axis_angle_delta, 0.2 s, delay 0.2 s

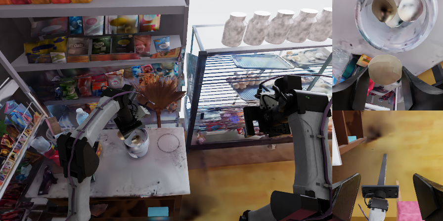R 271 -356 304, 45 1 -89, 0 -100 -1, 87. L 394 193 168, 14 -6 -99, -84 -53 -9, 50. Camera -106 -11 825, 70 0 -71, -2 -100 -1

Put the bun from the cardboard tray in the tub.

right position: 0.0 0.0 0.0
left position: 0.5 -2.2 -0.7; rotation: -0.22 -0.08 0.97 5.9; gripper: 4.6
